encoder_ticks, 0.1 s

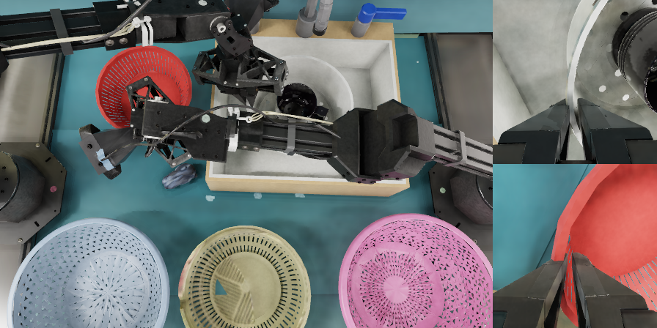R joints -4 62 -69 -20 83 -36, 121 162 83, 36 21 -91, 78 46 42, 2. L joints 23 22 -6 -11 63 -47, 158 -4 119, -7 -24 -97, -28 -93 25, 2. Camera -129 3 677, 28 0 -96, 0 -100 0
1999,2755,1261,1820,2992,1644,2,2306,2303,1984,1926,2760,1514,2

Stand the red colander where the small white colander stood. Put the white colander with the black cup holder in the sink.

1990,2780,1244,1826,2981,1634,0,2299,2338,1966,1930,2734,1500,0
